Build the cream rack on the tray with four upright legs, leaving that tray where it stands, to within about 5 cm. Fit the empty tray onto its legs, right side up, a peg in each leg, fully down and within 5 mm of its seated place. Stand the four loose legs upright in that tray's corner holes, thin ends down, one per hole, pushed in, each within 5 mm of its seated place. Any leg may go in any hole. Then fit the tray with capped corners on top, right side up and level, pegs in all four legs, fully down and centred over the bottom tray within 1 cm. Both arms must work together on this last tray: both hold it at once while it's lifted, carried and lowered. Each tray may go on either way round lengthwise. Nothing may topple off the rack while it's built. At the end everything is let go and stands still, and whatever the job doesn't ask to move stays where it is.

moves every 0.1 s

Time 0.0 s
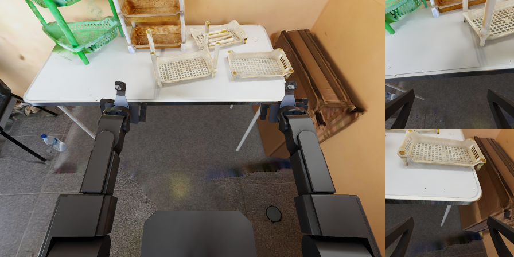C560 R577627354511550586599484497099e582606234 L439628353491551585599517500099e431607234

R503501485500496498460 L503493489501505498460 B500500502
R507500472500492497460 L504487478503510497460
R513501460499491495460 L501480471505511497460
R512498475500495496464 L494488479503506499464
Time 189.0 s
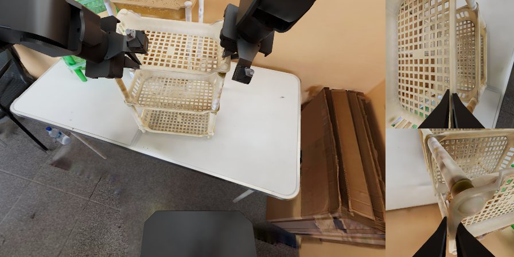C560 R522564339473587540406468507010e600494302 L472564330543579544489553416003e384526274

R500496501 L500498501
R499497501 L500498501
R499497501
R499498501 L499498501
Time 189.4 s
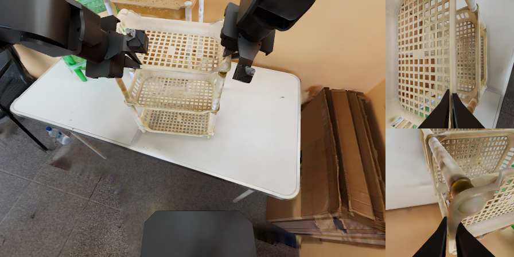C560 R522563339474588540405468507010e600494302 L473564330544579544489553416003e384526274

R499498500
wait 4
R499498500500500499491 L500500500500500499498
R499496500500501498491 L500501500500500498498
R499497500
R498500501
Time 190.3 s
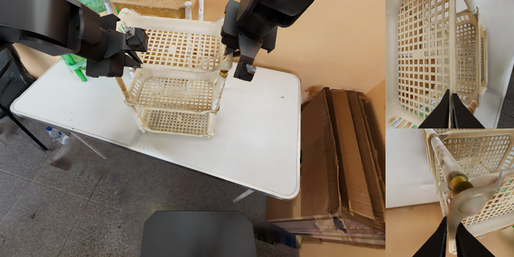C560 R523562339476588541405471508010e600492302 L473563330545578543489553416003e384525274

R498501501
R498501501
R498501501
R498501501
R499502501
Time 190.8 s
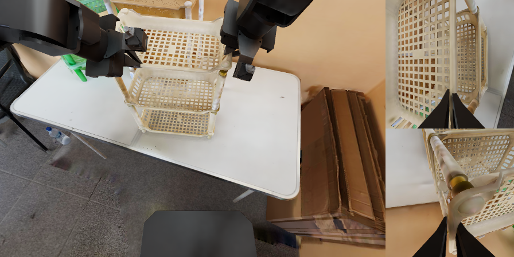C560 R523562339476588541405471508010e599492302 L473563330545578543489553416003e384526274

hold
hold
B502504500
hold
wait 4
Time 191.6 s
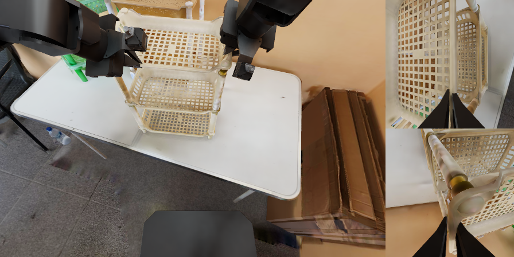C560 R522562339476588541405470508010e599492302 L473563330545578544490553416003e384526274

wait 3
L500501500
R500501500 L500502500
L500502500500500499498
R500502500 L500503500
R500502500 L500503500
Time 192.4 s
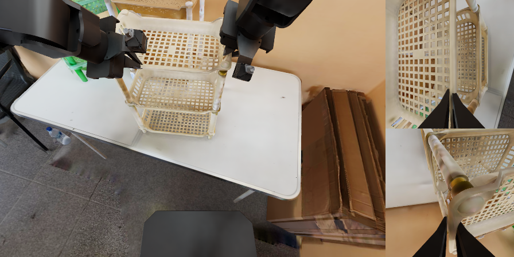C560 R522563339476588541405471508010e599493303 L473564330546578544490553416003e383526273

hold
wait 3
R500502500499500499491 L500502500499500500498
R500504501497500498491 L500504500497500500498
R499505502496500499491 L500505501496501499498
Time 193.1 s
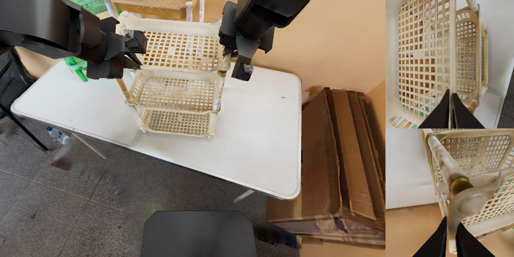C560 R522563339476589539405471508010e598493303 L472565330546578543490552415003e383526273

R500506501496500499491 L501505501496501499498
R501506501496500499491 L502505501496500499498
R502507501496500498491 L503506501496500499498
R502505501 L502505501497500499498
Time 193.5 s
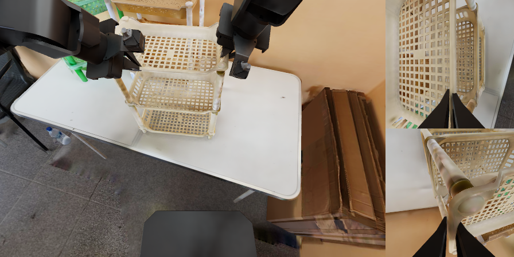C560 R521565340476591535405472509010e597493304 L472566331546579540491549413003e383526273

R503504500 L502503501
R503503498 L502501500
R503503498 L502501500
R503503498 L502501500
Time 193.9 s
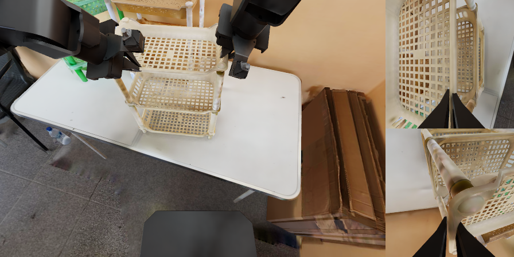C560 R521565340477591535404472509010e596493304 L472567331547579539491548413003e383527273

R503503498 L502501501
R502503498
R501502499
hold
hold
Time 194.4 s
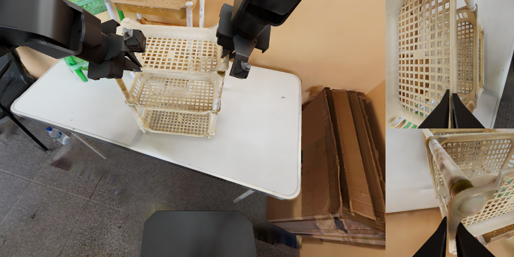C560 R522565340477591535404473509010e596492304 L472567331547579539491548413003e384527274

R501501499500500500533 L500500500500500500528
R501501499500500500533 L500500500500500500528
R498499499500500501527 L500500500500500500521
R496497499501499502507
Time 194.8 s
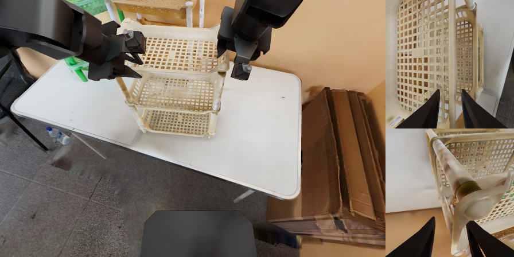C560 R523566340479592534404474510041e596492304 L472567331547580538491547412029e384527274

R496497499
R498498500 L501498500
R498498501
R504480494 L491483492
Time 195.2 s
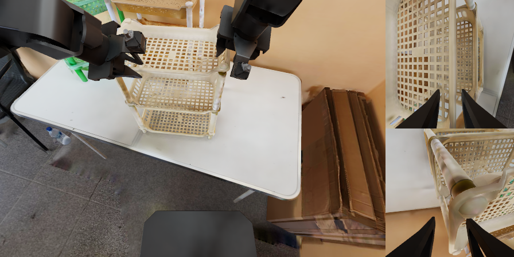C560 R522565340478591534404474510042e597491303 L472567330547580537491546412029e383526273

R509463486 L482467484
R511449483 L473455484503500501500
R509445485 L471452484504499501500
R504468489 L484472490503500501500
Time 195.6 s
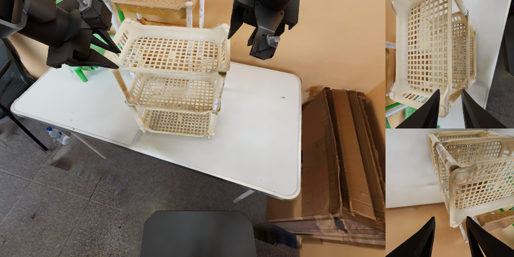C560 R526549334478591535404473510042e602483298 L464553324547580536491545411029e378519266

R501488496e501487493 L494489497
R500500498e498493498 L500498499
R503501497
R501498498
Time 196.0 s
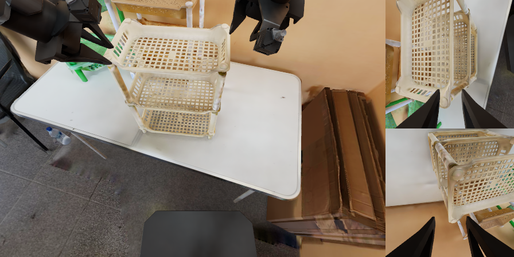C560 R526548334477591535404472510042e602481296 L462552323547580537491546412029e377517264

R501499498
hold
hold
hold
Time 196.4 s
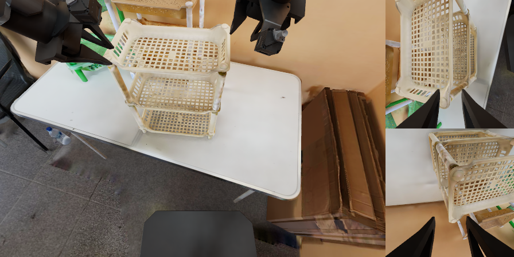C560 R526548333478591535404473510042e602480296 L463552323547580537490546412029e377517264

hold
hold
hold
hold
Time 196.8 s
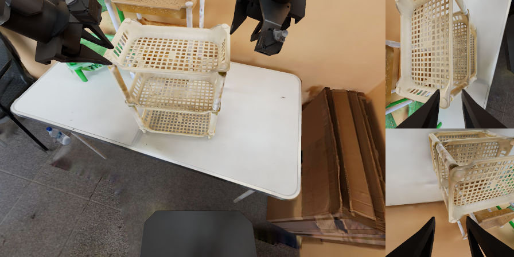C560 R527548333478591535404473510042e602480296 L463552323547580537490547412029e377517264

hold
hold
hold
hold
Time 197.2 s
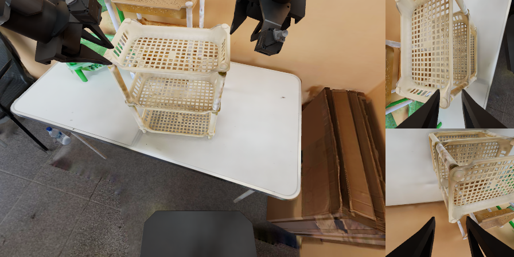C560 R527548333478591535404473510042e602480296 L463552323547580537490547412029e377517264

hold
hold
hold
hold
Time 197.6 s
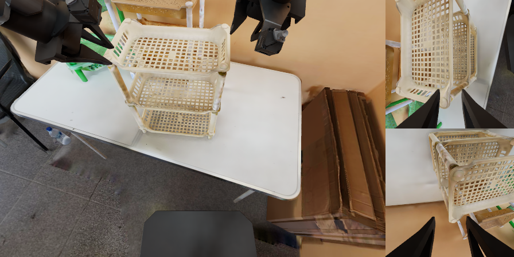C560 R527548333478591535404473510042e602480296 L463552323547580537490547412029e377517264

done
